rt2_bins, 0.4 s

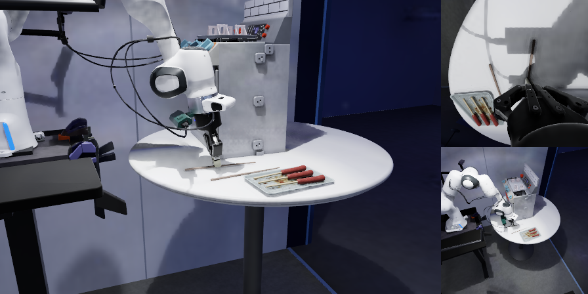R 544 -197 16, 18 -4 -98, 15 99 -1, 4. Camera 134 -1094 367, 41 86 -29, 90 -43 0

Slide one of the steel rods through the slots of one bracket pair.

0 98 129 179 131 130 150 255
